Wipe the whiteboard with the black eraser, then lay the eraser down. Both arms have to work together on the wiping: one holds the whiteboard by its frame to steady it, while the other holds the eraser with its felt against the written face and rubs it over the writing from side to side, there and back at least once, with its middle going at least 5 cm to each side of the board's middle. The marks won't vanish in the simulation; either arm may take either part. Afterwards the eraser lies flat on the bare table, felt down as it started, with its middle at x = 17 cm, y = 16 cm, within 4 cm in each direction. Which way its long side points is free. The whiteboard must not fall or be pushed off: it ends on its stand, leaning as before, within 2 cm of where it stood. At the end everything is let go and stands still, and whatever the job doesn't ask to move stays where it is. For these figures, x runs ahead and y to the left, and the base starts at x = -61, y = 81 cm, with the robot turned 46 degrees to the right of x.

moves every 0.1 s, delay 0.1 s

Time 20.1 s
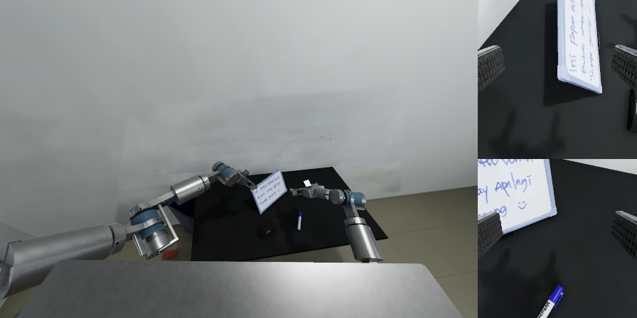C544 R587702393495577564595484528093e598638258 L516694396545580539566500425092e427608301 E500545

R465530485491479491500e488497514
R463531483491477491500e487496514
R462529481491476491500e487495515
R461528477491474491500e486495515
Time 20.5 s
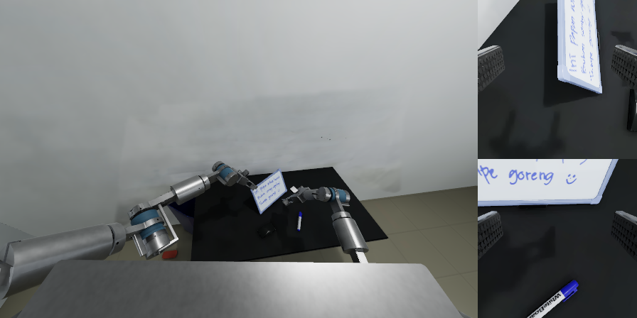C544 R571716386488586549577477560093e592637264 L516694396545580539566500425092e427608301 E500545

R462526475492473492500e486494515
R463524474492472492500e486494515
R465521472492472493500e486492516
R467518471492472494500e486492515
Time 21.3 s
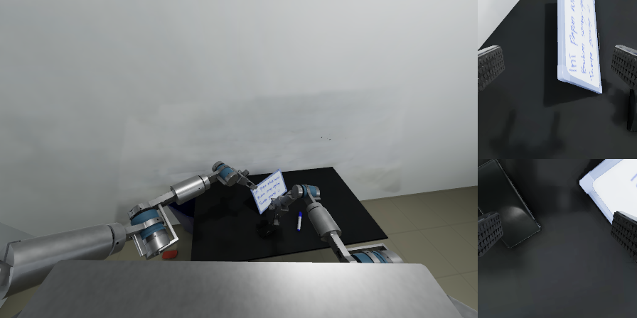C544 R543735361481597512497487599093e581631276 L516694396545580539566500425092e427608301 E500545

R483506475495478498500e489493509
R486505476495479498500e490493509
R489504479495482499500e492493508
R492502483496485499500e493494507
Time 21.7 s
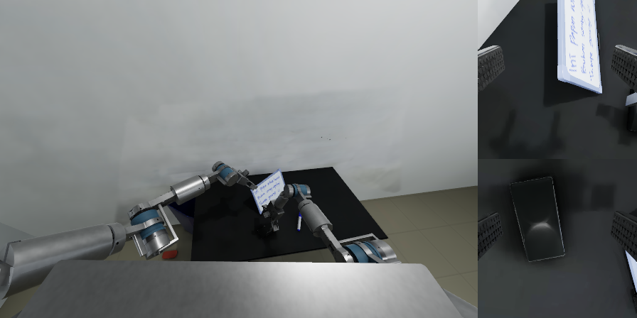C544 R536738349483599498464495593093e576628280 L516694396545580539566500425092e427608301 E500545

R495501486497488499500e495496504
R496501490498491500500e496498502
R498501495499495500500e498499501
R500500498e500500500
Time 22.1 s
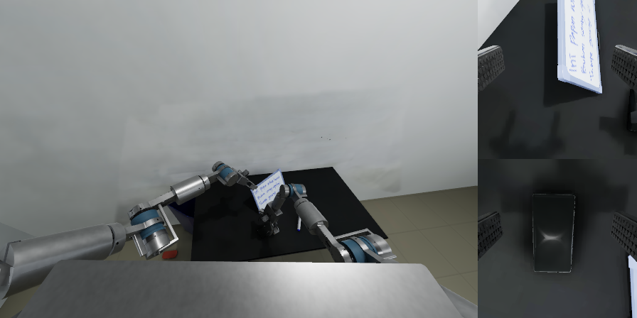C544 R534739344485598492449500586093e574626282 L516694396545580539566500425092e427608301 E500545

hold
hold
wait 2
L501503500499500499500
L502506501497500499500
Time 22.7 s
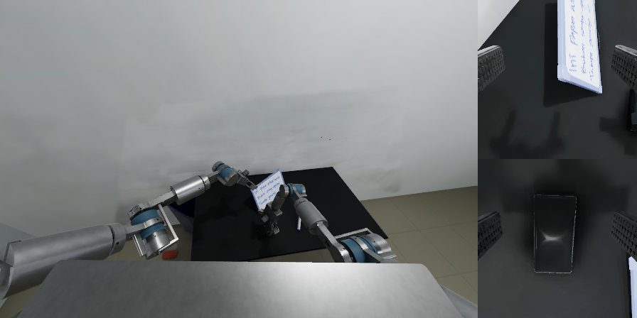C544 R534739344485598491448500585093e574626282 L516694396545580539566500424092e428607301 E500545

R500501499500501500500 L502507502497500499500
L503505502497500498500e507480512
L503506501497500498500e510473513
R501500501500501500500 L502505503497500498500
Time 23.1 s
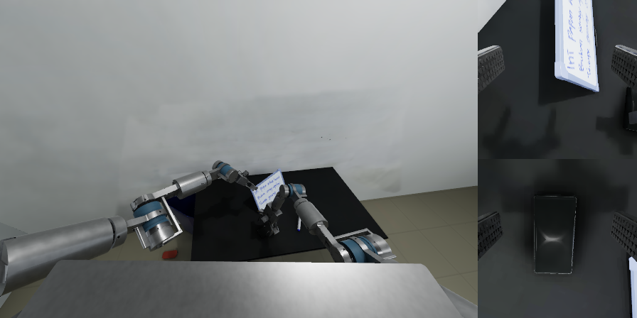C544 R534739344485598491448500586093e574627282 L517698396547581535565495424092e431601304 E500545

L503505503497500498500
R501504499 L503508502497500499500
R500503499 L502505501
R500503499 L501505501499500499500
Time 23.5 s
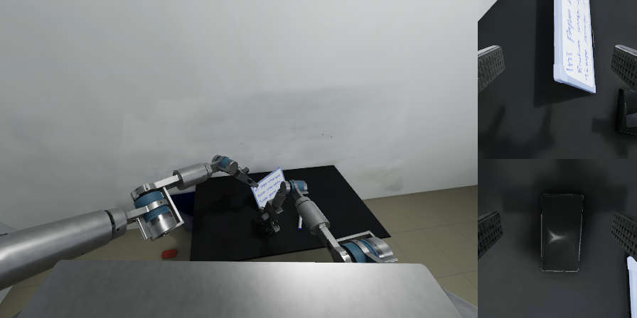C544 R533732344485598491449500586093e575628280 L518693397549582531565490425092e432593308 E500545

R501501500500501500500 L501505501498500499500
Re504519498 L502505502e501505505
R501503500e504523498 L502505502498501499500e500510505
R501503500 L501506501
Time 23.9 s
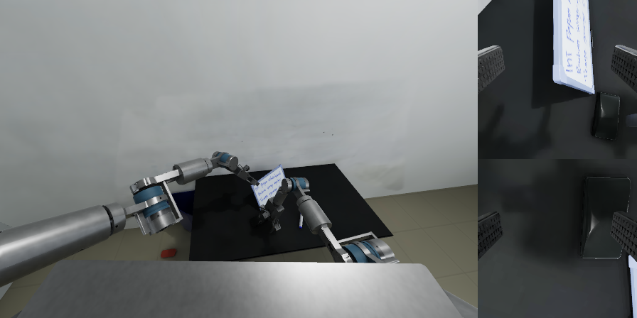C544 R534726344485598492450500587093e575628279 L518689397550582529564488424092e433588310 E500545

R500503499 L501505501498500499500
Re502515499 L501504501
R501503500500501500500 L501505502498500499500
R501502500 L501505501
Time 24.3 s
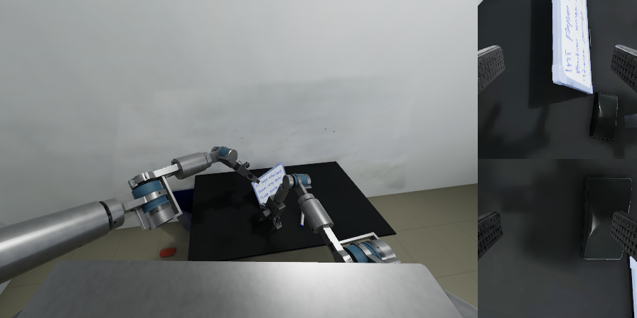C544 R534720344485598492450500587093e576628279 L519684397551582527564485425092e433584311 E500545

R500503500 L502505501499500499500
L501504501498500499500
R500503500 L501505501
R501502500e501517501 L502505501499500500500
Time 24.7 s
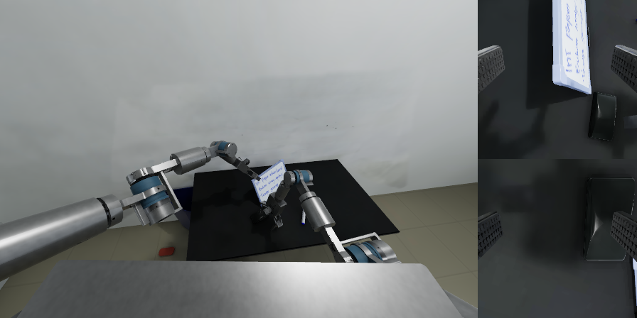C544 R534714343485598491450500587093e577629279 L519680398552582525564483425092e433582312 E500545

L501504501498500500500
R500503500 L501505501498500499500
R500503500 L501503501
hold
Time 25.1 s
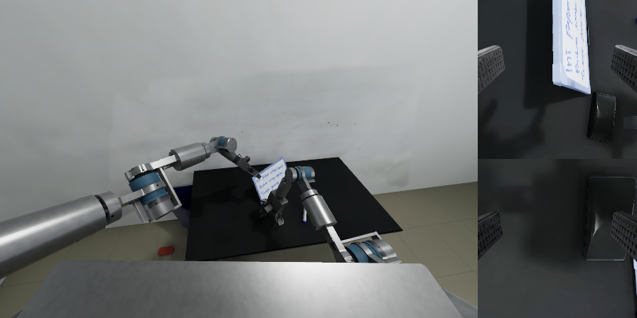C544 R534709343485598492450500587093e577628280 L520676398553582524564481425092e433579313 E500545

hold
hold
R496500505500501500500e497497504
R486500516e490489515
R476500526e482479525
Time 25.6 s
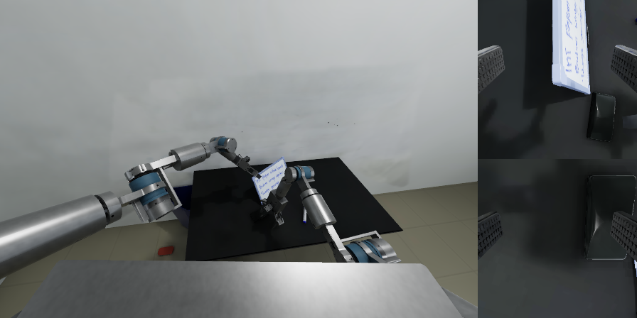C544 R533709344485598491451501587093e576627281 L520676398553582524564481425092e433579313 E500545

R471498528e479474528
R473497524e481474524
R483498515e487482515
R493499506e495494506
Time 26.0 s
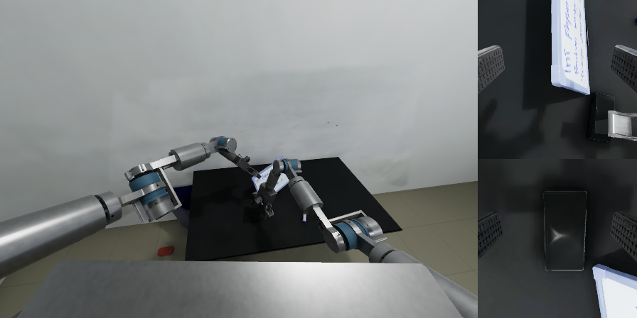C544 R523709354485598491451501587093e568618291 L520676398553582524564481425092e433579313 E500545

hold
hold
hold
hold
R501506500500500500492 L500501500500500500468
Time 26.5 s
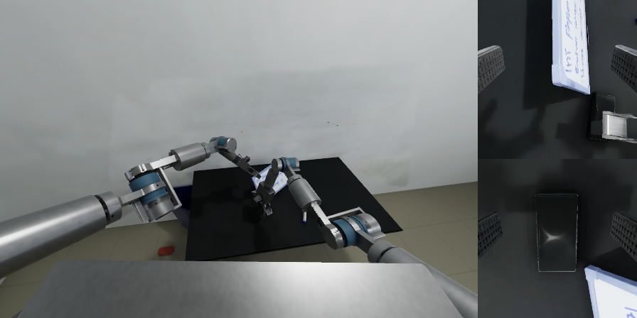C544 R522708355485598491451500587093e567616293 L520676398553582524564481425092e433579313 E500545

R502512501500500500492 L501501500500500500468
R502514501500500500494 L501501500500500500479
R502514501
R501514501 L501501500
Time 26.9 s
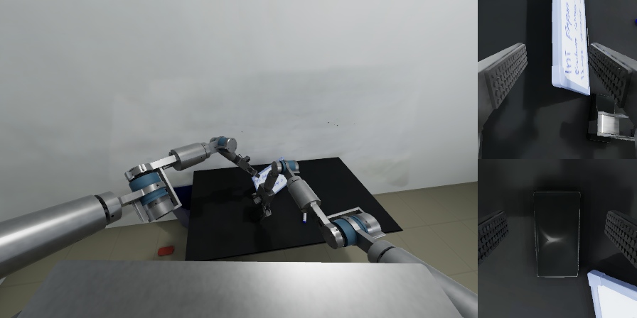C544 R522713355485598491452500587085e567616293 L520675398553581524564481425058e433579313 E500545

R501514502
R501508501
R500506500500499500490 L502504501500500500486
R499508500500499500490 L504506502500500500486
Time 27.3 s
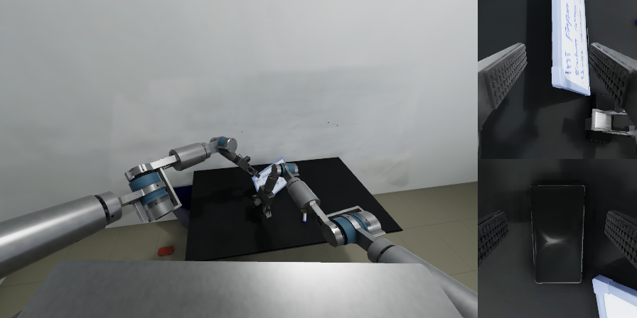C544 R523717356485598491452500587084e567615294 L520675398553581524564481425057e433579313 E500545

R499511499500500500493 L504508502500500500491
R499511499 L504508502
R499507499500500500494e502523500 L504506502499500500494e499517501
R499508499500500500494 L504506502499500500494
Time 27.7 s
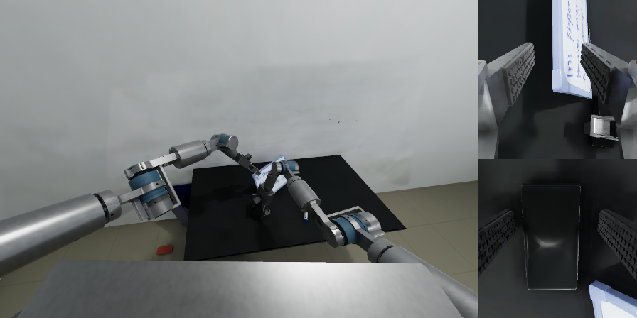C544 R522713356484598492451499587074e567615293 L522671399553581525564481426044e433576314 E500545

R499506500500500500460 L502505502500501500460
R500504500500500500460 L500502501500501500461
R500501500500500500460 L500500500500500500476
R500500500500500500460 L500501500500500500488
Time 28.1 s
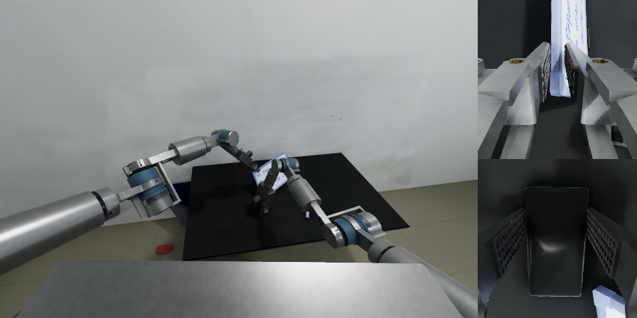C544 R522710356484598492451499587051e568616293 L523667399553581524564480426013e433575314 E500545

R500500500500500500460 L500501500500500500488
R500501499500500500460 L500500500500500500488
R500496500
R500491500
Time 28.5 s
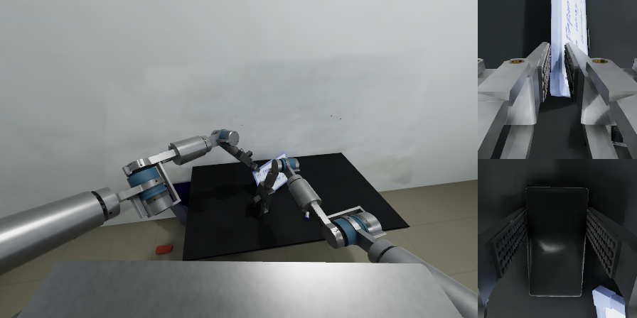C544 R522709356484598492451499587051e568616293 L523667399553581524564480426013e433575314 E500545

R504490500501504503490
R507490500501509507490
R507495499500507506490
R508495500501507506490
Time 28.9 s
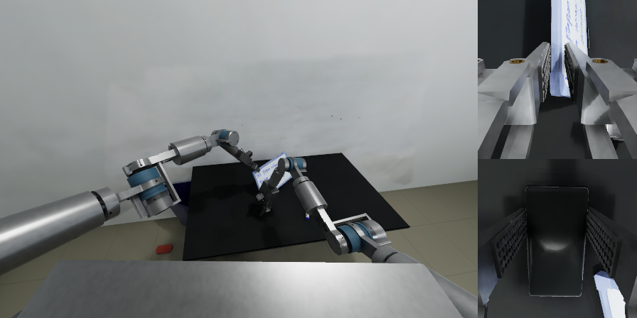C544 R524705356478598495458496591051e572620289 L523667399553581524564480426013e433575314 E500545

R509492500502510508490 Le499506499
R508495498501507506490 Le499506499
R507495498500507506490e515511489 Le499506499
R507492500501509507490 Le499506499
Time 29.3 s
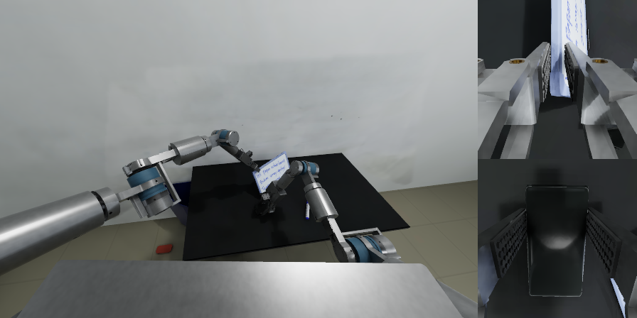C544 R526702356468595499470491595051e577626283 L523667399553581524564480426013e433575314 E500545

R508494501501507506490 Le499507499
R507495499501507506490 Le499507499
R507494500501507506490 Le499507499
R506495499501506505490 Le499507499
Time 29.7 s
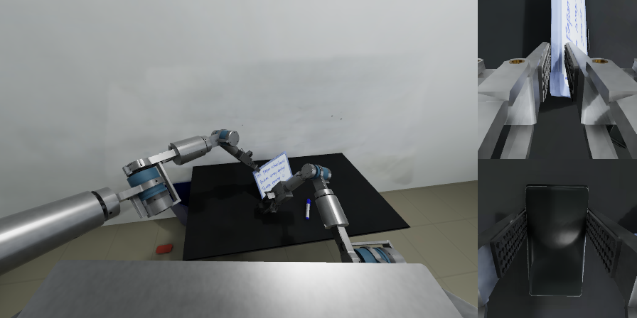C544 R529698356459591505482487597051e582630278 L523667399553581524564480426013e433575314 E500545

R505496500501505504490 Le499507499
R504497500500505504490 Le499507499
R504496500500505504490 Le499507499
R504496499501504504490 Le499507499
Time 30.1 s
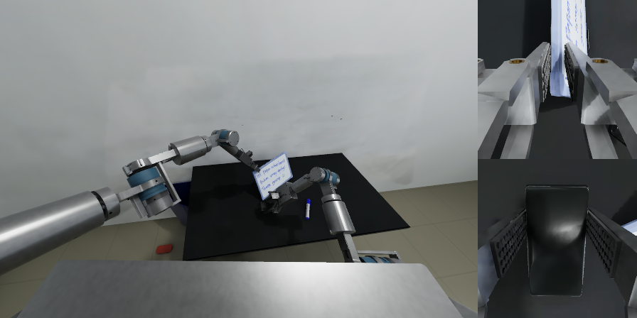C544 R531696356454588509491485598051e584632273 L523667399554581524564480426013e433575314 E500545

R504497499501504503490 Le499507499
R503498500500504503490 Le499507499
R502498500500503503490 Le499507499
R503499500 Le499507499
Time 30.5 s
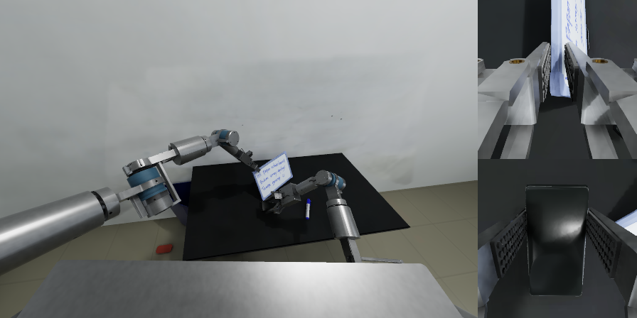C544 R532694356450586512497484599051e585634270 L523667399554581524564480426013e433575314 E500545

R503499500501502502490 Le499507499
R502497500501503503490 Le499507499
R503498500500503502490 Le499507499
R503498500500503502490 Le499507499
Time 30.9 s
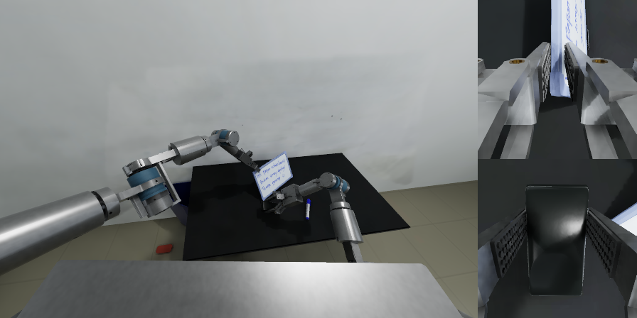C544 R533693356448584515501484599051e586635267 L523667399554581524564480426013e433575314 E500545

R502498500501503503490 Le499507499
R503498500501503503490 Le499507499
R503498500500503502490 Le499507499
R503498500500503502490 Le499507499
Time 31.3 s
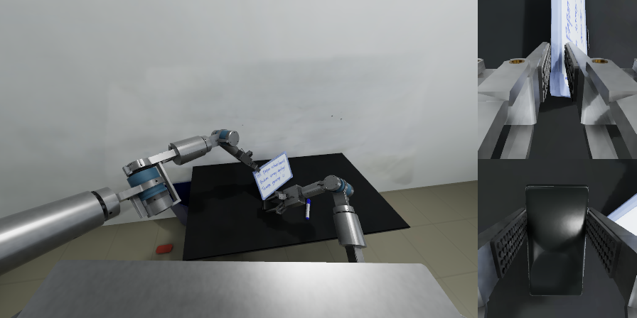C544 R534692356445582518507483598051e586636265 L523667399554581524564480426013e433575314 E500545

R502498500 Le499507499
Le499507499
Le499507499
Le499507499
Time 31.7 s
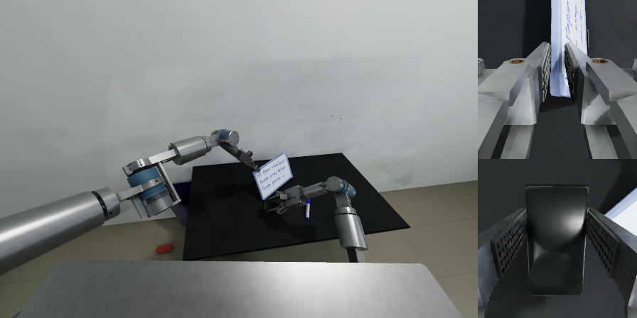C544 R535691356444581519509483598051e587636264 L523667399554581524564480426013e433575314 E500545

Le499507499
R503499508500503502490e500500501
R512494532502509507490e500497509
R524487558504516512490e500492518
R535481577504522516490e500488526
R542476585504525520490e502485531
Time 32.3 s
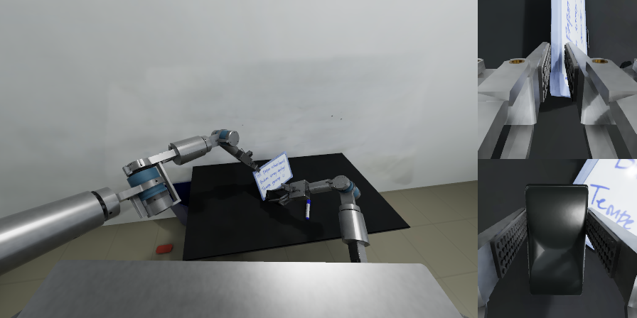C544 R543688374439572532529482594051e587634269 L523667399554581524564480426013e433575314 E500545

R545474583505526522490e503483531
R543475574505526522490e502483527
R536478561503522520490e503484524
R526483545502516516490e504486520
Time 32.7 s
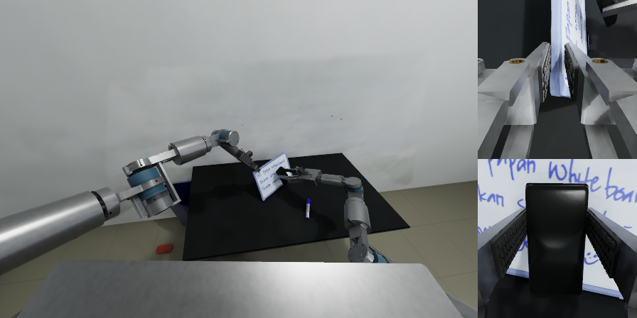C544 R561678407437549560566493575051e588627281 L523667399554581524564480426013e433575314 E500545

R515489527501510510490e502492512
R506496510500504504490e501498504
R501499502
hold
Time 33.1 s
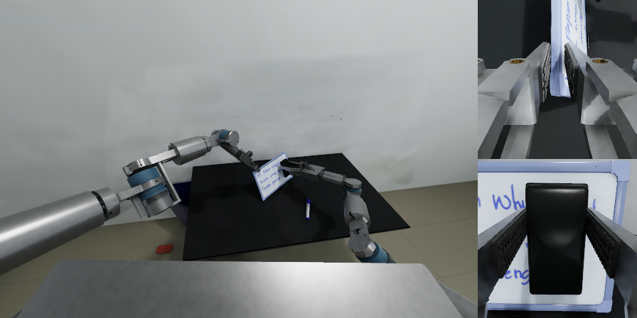C544 R566674417440541569575500566051e589624286 L523667399554581524564480426013e433575314 E500545

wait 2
R496504504
R493507507501500500490 L501501499
R492507508
R492506509501501500490
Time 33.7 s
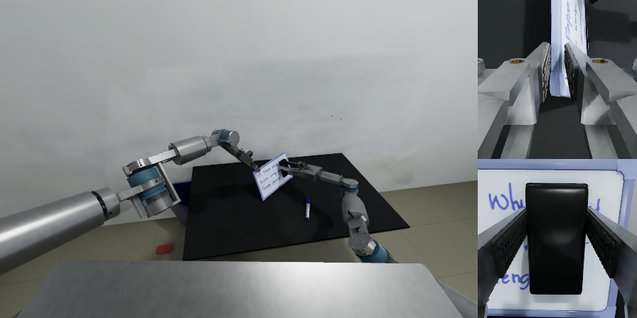C544 R564675419440540569575500566051e589623287 L523667399553581524564480426013e433575314 E500545

R494504507 L501500499
R496503504 L502500497
R497503504 L502501495
R494502499 L500502497
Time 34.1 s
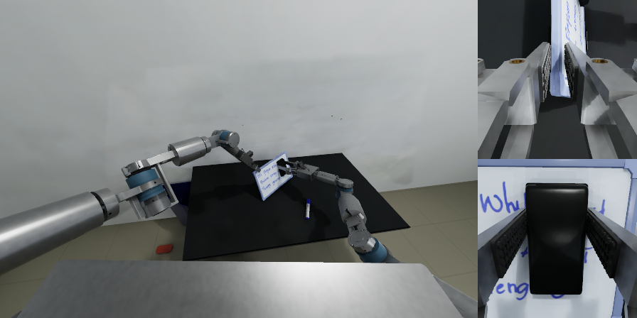C544 R562677422440540570576500565051e588622288 L523666399553581525565479427013e432577314 E500545

R491501493 Le502508497
R488501491 Le504507497
R488502491
R489502491
